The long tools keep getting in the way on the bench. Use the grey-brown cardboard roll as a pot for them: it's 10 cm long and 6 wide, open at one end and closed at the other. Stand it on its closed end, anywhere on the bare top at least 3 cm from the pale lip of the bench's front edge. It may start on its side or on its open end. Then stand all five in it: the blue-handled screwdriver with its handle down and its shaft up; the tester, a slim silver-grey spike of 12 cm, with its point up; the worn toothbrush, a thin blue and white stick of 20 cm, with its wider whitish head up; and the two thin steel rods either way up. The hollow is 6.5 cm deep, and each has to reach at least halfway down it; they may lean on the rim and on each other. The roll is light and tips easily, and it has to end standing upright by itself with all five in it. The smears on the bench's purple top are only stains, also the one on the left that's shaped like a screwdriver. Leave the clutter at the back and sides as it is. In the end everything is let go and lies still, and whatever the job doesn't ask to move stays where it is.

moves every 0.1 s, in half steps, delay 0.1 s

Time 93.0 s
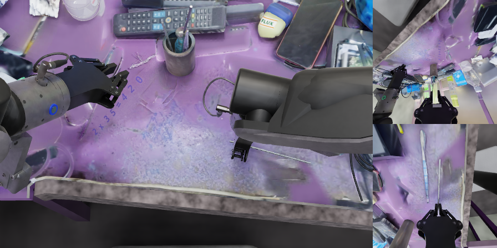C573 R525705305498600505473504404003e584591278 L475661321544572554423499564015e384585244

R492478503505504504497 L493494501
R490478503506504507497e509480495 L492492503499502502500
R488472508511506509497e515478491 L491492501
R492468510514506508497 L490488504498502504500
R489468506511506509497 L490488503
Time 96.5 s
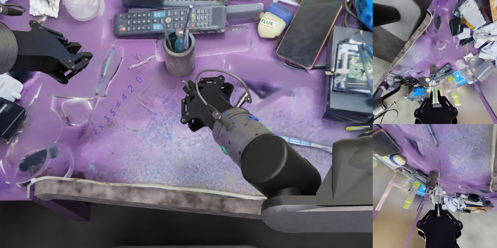C573 R501669318461563567431528434004e599594270 L465646320543582537433500575015e384578240

R479476509511504515497 L495486502
R478478506511504515497 L496486500499502502500
R479480509511504515497 L497484503498502504500
R481484505510502513497 L497486503
R484482508510504513497 L497484501499504502500
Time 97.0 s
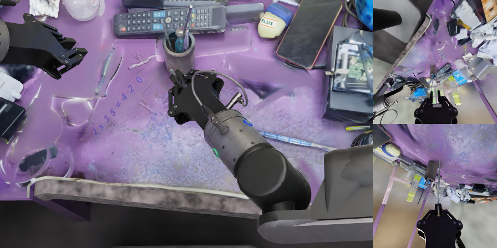C573 R497664321457551574425526439004e599597270 L464643321542584536435500576015e384577240

R480480511510504517497 L496484500
R478480513512504518497e495532502 L496482505499502502500
R486488507508504512497e497526501 L497488501e509476499
R486488507509502515497 L497486501499502502500e509474499
R482480512514502519497 L495484502
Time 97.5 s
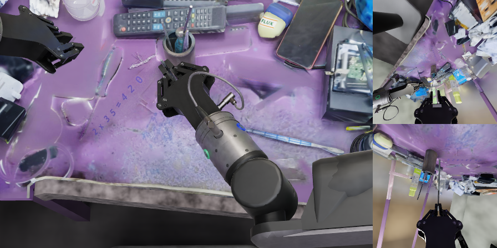C573 R492659323453537580420521444004e597603271 L463639320542584533437501578015e385574240

R485486511512504518497 L497482503499502502500
R483488510513504520497 L496482500499504502500
R484486513515502526497 L497478503499504502500
R490494509508502516497 L498482504
R492496510510502517497 L499480502
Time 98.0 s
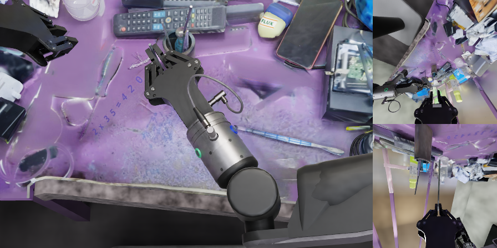C573 R488655327451516585415512449004e594611272 L462634321542585531439501579015e387570240

R486482514517502526497 L498476499499502502500
R494496515513502520497 L499478502e510478497
R497498512509500515497e499534491 L498482504e508478497
R501498509503500508497e504522491 L497492501
R504500506
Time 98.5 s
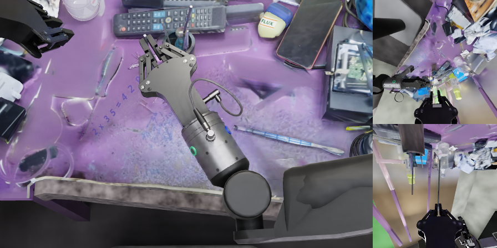C573 R486652330449498586414504449004e592617272 L462630321541586530440501580015e388567240

R503496503
R503496503
R503496503
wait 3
R510498513500502500497
R519500527500506500497
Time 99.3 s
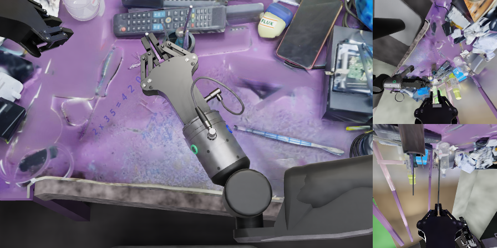C573 R487652331450499587414503450004e593618271 L462630321541586530440501580015e388567240

R528498542503512499497
R531498545502514501497
R530502549500510500497
R528506548
R524504538e510508491
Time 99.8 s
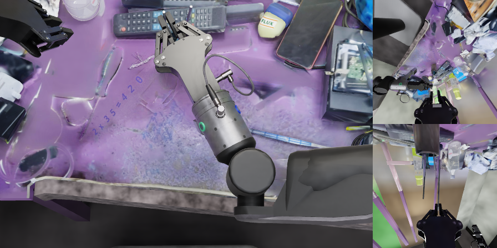C573 R494653342457499590410503457004e593618271 L462630321541586530440501580015e388567240

R515504526e506512491
R507522509
R503534503
R498542495
R495544491
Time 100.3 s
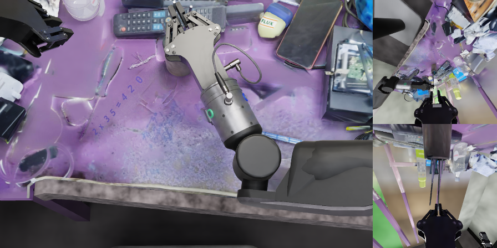C573 R496657345457498590410503458004e594621269 L462630321541586530440501580015e388567240

R496544494
R497538497
R497530497
R497524497
R497522497
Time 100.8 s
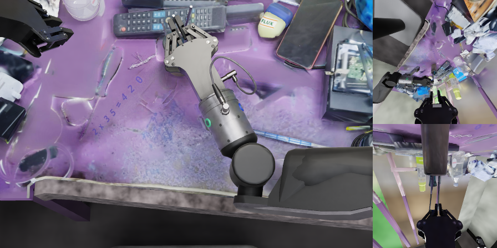C573 R496664345458498591409503458004e591624269 L462630321541586530440501580015e388567240

R497520497
R497520497
R497520497
R497520497
R497514497
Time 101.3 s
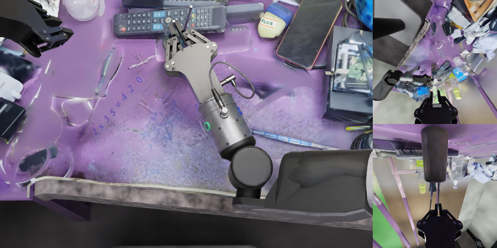C573 R496668345458498591409503458004e590626269 L462630321541586530440501580015e388567240

R497506497
R497502497
R497502497
R497502497
R497502497
R497502497
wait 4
R500502500500500500514
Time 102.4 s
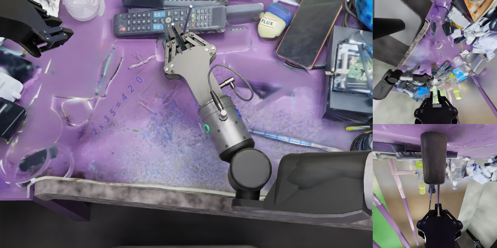C573 R496669344457498590410503457004e590627269 L462630321541586530440501580015e388567240

R500500500500500500509
R502500501500500500506
hold
hold
hold
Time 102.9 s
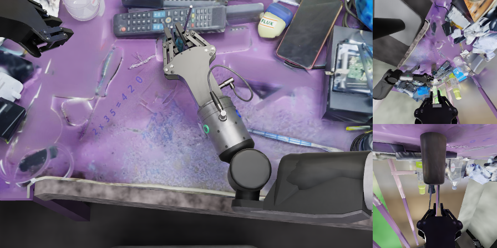C573 R495669344457498590410503457013e591626268 L462630321541586530440501580015e388567240

R514496476
R525492450
R531494446488500508500
R533496451475502514500
R531496465469502518500
R525496480468502520500
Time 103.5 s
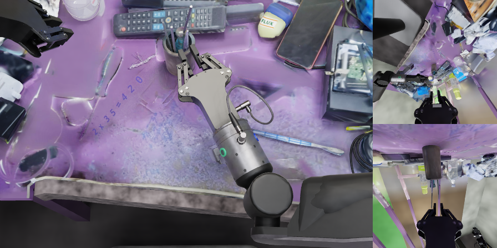C573 R502669332457509590410489458012e600624264 L462630321541586530440501580015e388567240

R527494487468506520500
R526496485468506520500
R526498485470506520507
R531500487471508518507
R533500488469510518509
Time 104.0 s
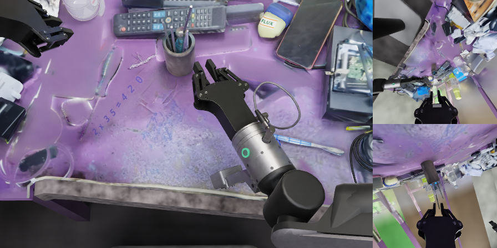C573 R508671328459527587412465469016e608619258 L462630321541586530440501580015e388567240

R533502488469510518505
R533502488471512518507e530492463
R536504486470514516505e528494462
R535510482469514518507
R536510485470514516500
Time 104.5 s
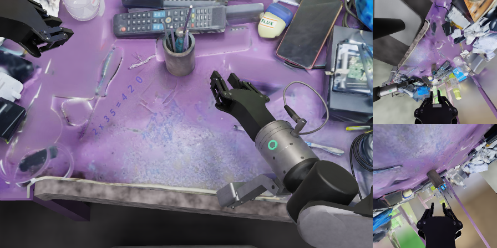C573 R517673323462546580417445492028e615616250 L462630321541586530440501580015e388567240

R540512486471516514500
R538508487472518515500
R538510487471520514500
R538512487471520514500
R539512488473520513500
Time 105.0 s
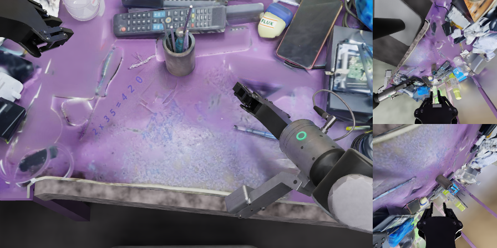C573 R527678318467565569428436526031e620613242 L462630321541586530440501580015e388567240

R539514488472520510500
R539516488472522510500
R540514492474524511500
R542516491473526508500
R542518491474526507500
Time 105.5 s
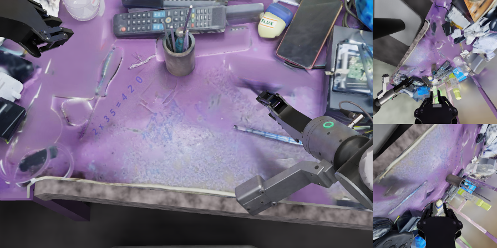C573 R536683314472577557441439554031e622611238 L462630321541586530440501580015e388567240

R538516492474526507500
R538516492474526507500
R536516495476528505500
R536516495477530504500
R531516493475528503500
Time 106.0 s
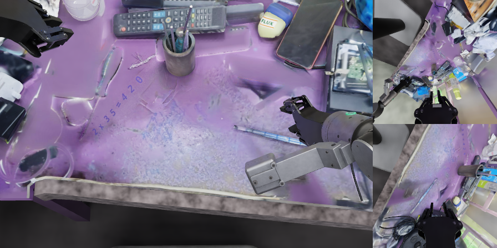C573 R547689311481590540464456582031e623610238 L462630321541586530440501580015e388567240

R529518492475528503500
R527516496478530502500
R526516495476530501500
R523516496477530499500
R522514498479530498500
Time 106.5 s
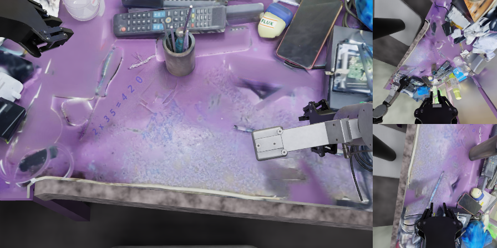C573 R555694308489597522489477597031e621612241 L462630321541586530440501580015e388567240

R516514498479530498500e485518522
R515516500480530496500e483518526
R504512500487518499500
R503510497490514498500
R508510497486518497500
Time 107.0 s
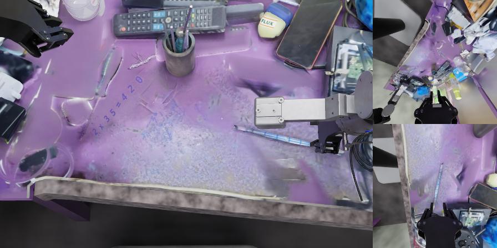C573 R559697307495599510509491599031e618614246 L462630321541586530440501580015e388567240

R507510499486518497500
R502506501493512497500
R500508500496508498500
R501512498494508498500e494492515
R503514497494508498500e493490517
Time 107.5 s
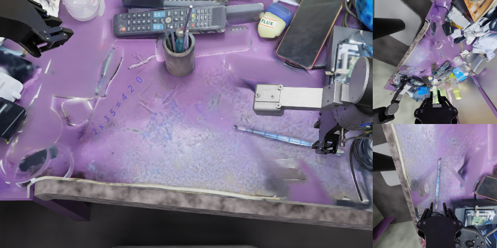C573 R560700306499600502521498598031e616615249 L462630321541586530440501580015e388567240

R503506503496506498500
hold
hold
hold
hold
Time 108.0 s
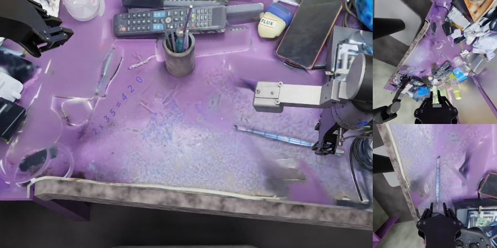C573 R561701306499600500525501597031e615615251 L462630321541586530440501580015e388567240

R499520497
R499536497
R499536493
R498528495500500500491
R498524499500500500491
R498522499499500502494
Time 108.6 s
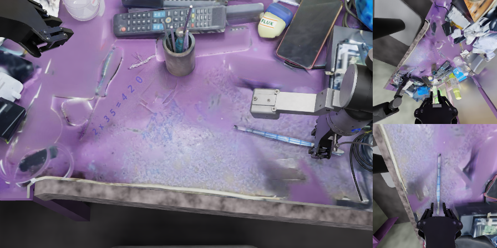C573 R561709305500600500525500597023e614617251 L462630321541586530440501580015e388567240

R500518500
R500516500
R497510501
R497510501500500500494
R497512501500500500494
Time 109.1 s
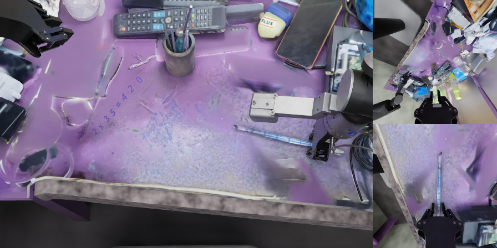C573 R561712305499600500525501597020e613619251 L462630321541586530440501580015e388567240

R498512499
R498508499
R498506499
R499504497
R500504496
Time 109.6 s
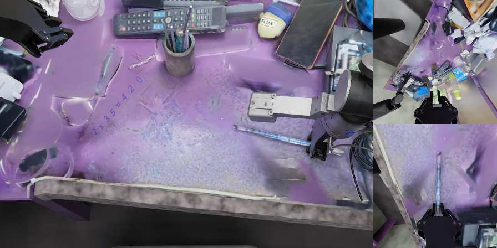C573 R561713306499600500525500597016e613620251 L462630321541586530440501580015e388567240

R500504496
R500504496
R500504496
R500504496
R500504496
R500504496
R500504496
R500504496
R500504496
R500504496500500500484
R500504496500500500484
R500502496498500499491
R500502496498500499491
R501502498500500500491
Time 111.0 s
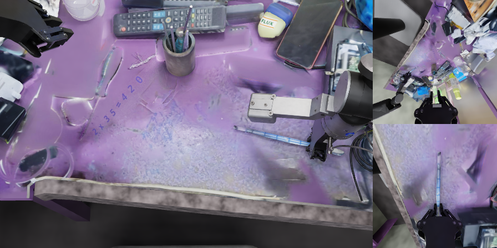C573 R561714306500600500525500597010e613619251 L462630321541586530440501580015e388567240

R496478498
R492452499500498500491
R480430511511486505491
R471422518519474508491
R467434512520470508491
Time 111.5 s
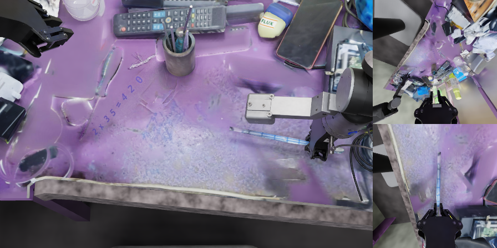C573 R556703304496600503515497599010e615616250 L462630321541586530440501580015e388567240

R470446516523470507491
R469454513523470507491
R467456512526470506491
R462458513526470504491
R461458512524470503491
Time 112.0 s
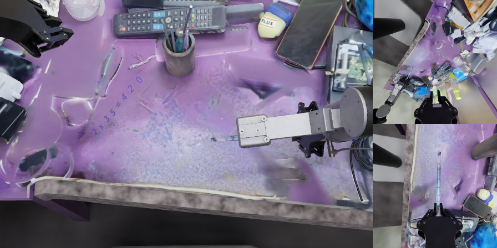C573 R548693306488597519490480597010e618612246 L462630321541586530440501580015e388567240

R459460511524470503491
R457460511525470502491
R455462510526472500491
R452462513526472500491
R448462511526472500491
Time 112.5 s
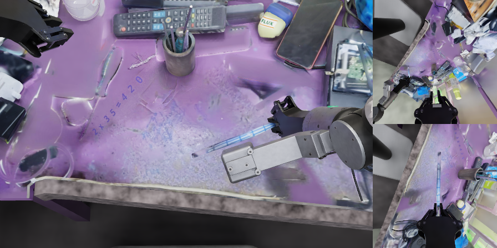C573 R537685308479591535465460585010e619610245 L462630321541586530440501580015e388567240

R448462511529472499491
R446464511527472496491
R444466510527472496491
R442464511529472497491
R443466512528474494491
